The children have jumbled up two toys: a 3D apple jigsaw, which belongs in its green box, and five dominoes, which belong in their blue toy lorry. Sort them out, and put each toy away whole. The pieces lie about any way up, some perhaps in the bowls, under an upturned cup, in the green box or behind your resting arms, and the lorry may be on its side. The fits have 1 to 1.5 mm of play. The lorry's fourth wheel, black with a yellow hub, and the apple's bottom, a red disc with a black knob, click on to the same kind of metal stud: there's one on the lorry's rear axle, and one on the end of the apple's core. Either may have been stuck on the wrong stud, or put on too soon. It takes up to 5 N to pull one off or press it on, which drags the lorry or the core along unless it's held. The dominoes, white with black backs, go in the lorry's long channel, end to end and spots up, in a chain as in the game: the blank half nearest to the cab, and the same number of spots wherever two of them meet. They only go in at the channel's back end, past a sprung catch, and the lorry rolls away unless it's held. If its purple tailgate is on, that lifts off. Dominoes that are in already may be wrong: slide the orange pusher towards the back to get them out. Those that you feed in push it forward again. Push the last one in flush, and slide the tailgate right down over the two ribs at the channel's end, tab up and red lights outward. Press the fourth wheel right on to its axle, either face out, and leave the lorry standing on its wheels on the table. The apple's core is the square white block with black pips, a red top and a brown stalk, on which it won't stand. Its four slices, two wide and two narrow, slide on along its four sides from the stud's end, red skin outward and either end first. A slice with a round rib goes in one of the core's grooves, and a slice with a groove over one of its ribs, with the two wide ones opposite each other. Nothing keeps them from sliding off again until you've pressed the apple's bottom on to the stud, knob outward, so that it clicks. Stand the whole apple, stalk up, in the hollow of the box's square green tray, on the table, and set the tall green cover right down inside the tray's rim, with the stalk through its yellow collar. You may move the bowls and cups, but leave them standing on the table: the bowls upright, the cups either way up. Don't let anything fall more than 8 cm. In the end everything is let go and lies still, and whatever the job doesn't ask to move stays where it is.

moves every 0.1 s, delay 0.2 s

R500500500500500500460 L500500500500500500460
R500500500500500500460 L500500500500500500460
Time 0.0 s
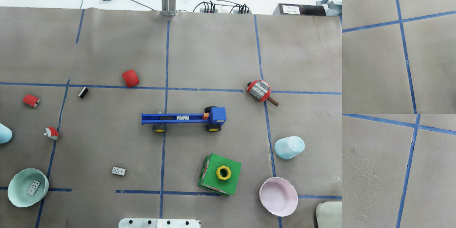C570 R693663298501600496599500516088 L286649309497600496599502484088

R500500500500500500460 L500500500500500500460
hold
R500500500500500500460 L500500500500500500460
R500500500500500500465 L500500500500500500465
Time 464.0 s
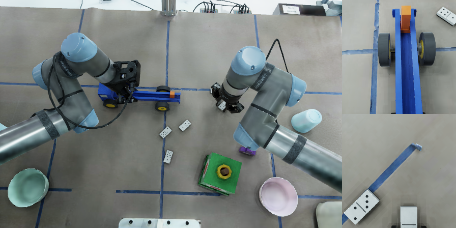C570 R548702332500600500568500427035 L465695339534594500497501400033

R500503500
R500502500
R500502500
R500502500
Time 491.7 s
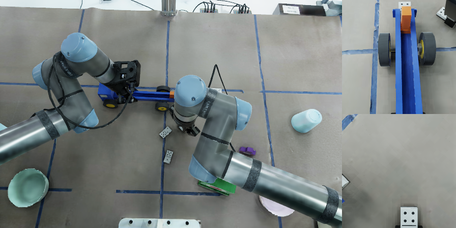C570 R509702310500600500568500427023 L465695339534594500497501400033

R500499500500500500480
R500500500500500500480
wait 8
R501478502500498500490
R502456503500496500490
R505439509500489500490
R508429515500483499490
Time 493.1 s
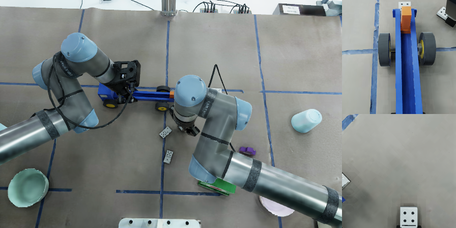C570 R509701310500600500569500427021 L465695339534594500497501400033

R511427518500477499490
R511426521500473500490
R512426522500471500490
R512426523500470500490
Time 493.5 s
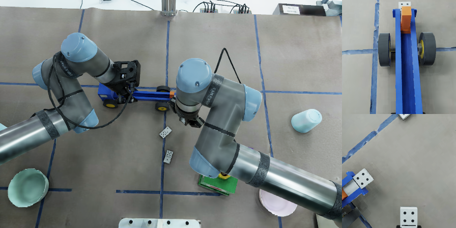C570 R511685313500600500577500436022 L465695339534594500497501400033

R512426523500469500490
R512426523500469500490
R512426523500469500490
R512426523500469500490
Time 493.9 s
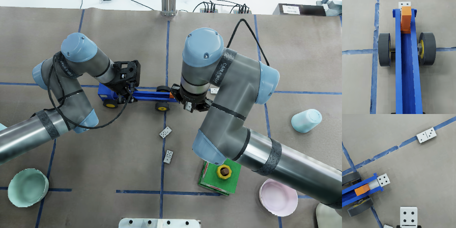C570 R513668318500600500591500458022 L465695339534594500497501400033

R510444518500477500490
R507461512500484500490
R504478507500491500490
R502489504500496500490
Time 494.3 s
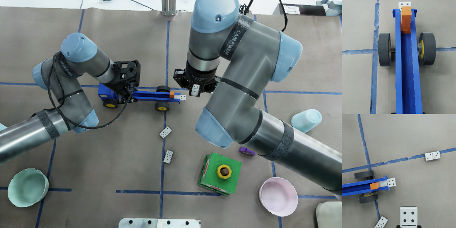C570 R516651323500600500598500481022 L465695339534594500497501400033

R501494502
R501497502
R501498501
hold
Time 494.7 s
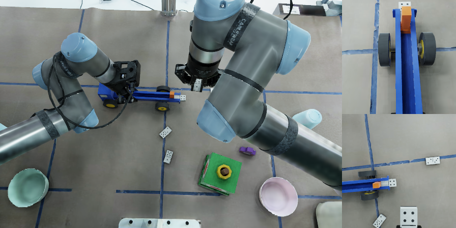C570 R517647324500600500599500486022 L465695339534594500497501400033

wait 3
R500502500500499500490
R500504501500497500490
R500508503500492500490
R500513504500487500490
R500519506500482499490
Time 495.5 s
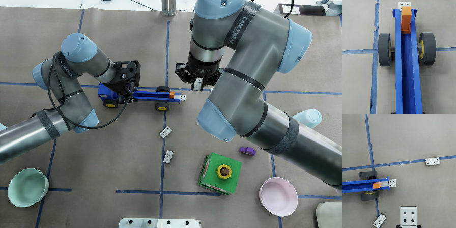C570 R517647325500600500599500487022 L465695339534594500497501400033

R500524507500477499490
R500529509500472499490
R501533510500467499490
R502537511500463500490
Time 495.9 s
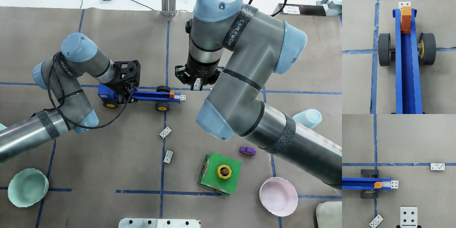C570 R517650326500600500600500501022 L465695339534594500497501400033

R502540511499460500490
R503543512499458500490
R504545512499456499490
R505546511500454499490
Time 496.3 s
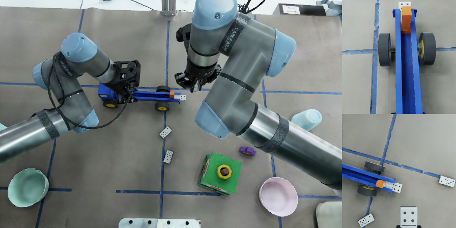C570 R517658329500600500595500530022 L465695339534594500497501400033

R506547511500453499490
R507547510500453500490
R508547509500454500490
R509547508500455500490
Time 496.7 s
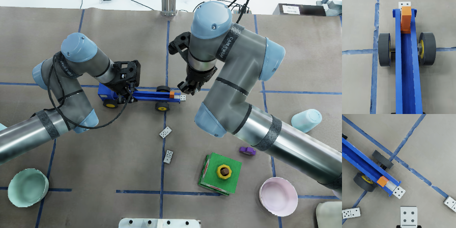C570 R518668332500600500578500563022 L465695339534594500497501400033

R509545508500456500490
R510543507500458500490
R510540506500461499490
R509537504500465499490
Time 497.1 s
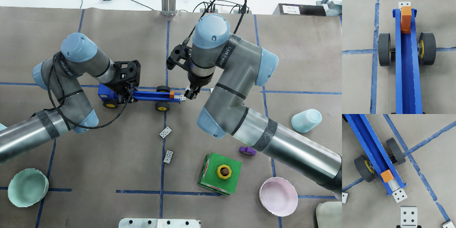C570 R520679335500600501549500587022 L465695339534594500497501400033

R509533503499469499490
R508529502499474500490
R507523501499479500490
R505518500499485500490
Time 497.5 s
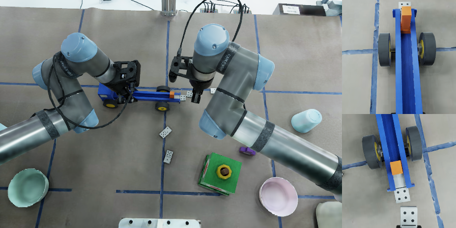C570 R522687336500600501521499598022 L465695339534594500497501400033

R504512499500490500490
R503508499500494500490
R502505499500497499490
R502504499
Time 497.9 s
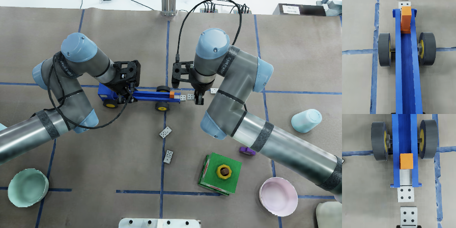C570 R523691337500600500507500600022 L465695339534594500497501400033

R501503499
R501503499
hold
hold
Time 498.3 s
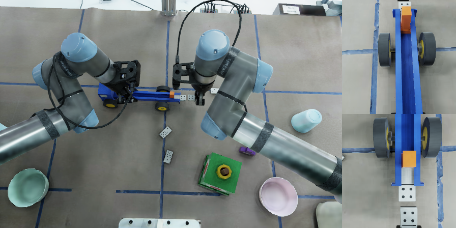C570 R523692337500600500505500600022 L465695339534594500497501400033

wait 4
R497499500
R495499500
R493499500
R492500500
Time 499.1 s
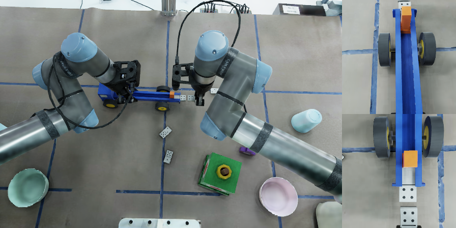C570 R523693336501600500505500600022 L465695339534594500497501400033

R492500500
R493500500
R493500500
R494500499
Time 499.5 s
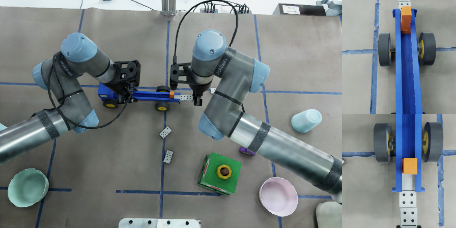C570 R521693336501600500505500600022 L465695339534594500497501400033

R494500499
R494500499
R495500500
R495500500
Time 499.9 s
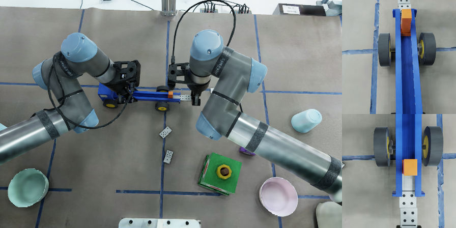C570 R520692336501600500505500600022 L465695339534594500497501400033

R495500500
R495500500
R496500500
R496500500
